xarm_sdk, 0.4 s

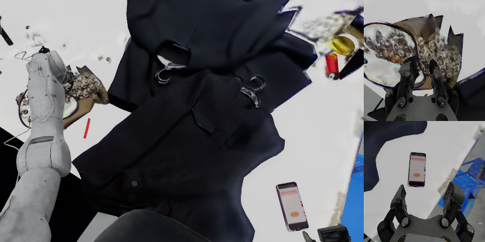R 378 -386 114, 66 40 -64, 61 -78 15, 99. L 440 669 47, 17 30 -94, 87 -50 -1, 27. Camera 189 1 1012, 32 17 -93, 47 -88 0
right.set_servo_cartesian([377.8, -385.8, 114.0, 166.7, -49.0, 48.3])
right.set_gripper_position(700)
left.set_servo_cartesian([439.7, 669.3, 46.6, -179.6, -20.2, 60.0])
left.set_gripper_position(188)

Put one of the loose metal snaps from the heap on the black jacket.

right.set_servo_cartesian([377.6, -385.6, 114.1, 166.8, -49.0, 48.3])
right.set_gripper_position(705)
left.set_servo_cartesian([441.6, 669.8, 34.7, -179.9, -20.5, 60.0])
left.set_gripper_position(194)
